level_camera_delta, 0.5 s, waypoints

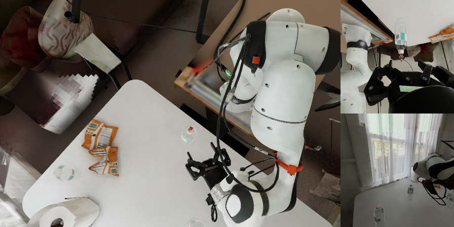R 105 896 123, -33 48 81, -93 -1 -38, 88. Camera 1145, 0 96 27, 100 0 0

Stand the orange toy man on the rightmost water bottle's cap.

R502500499500500500499
